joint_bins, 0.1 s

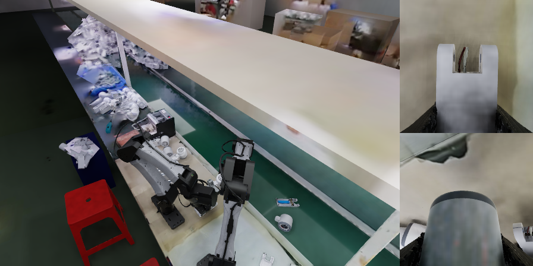R joints 37 123 102 -73 -27 65, 268 120 94, -32 33 -89, -51 -85 -13, 54. L joints -60 56 25 -46 -23 -59, 139 77 44, 44 2 -90, 2 -100 -1, 41. Camera -238 -383 931, 47 63 -61, 80 -60 0

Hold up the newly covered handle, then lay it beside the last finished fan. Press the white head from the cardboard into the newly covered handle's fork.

130 122 127 128 130 119 35 125 130 126 126 113 122 0
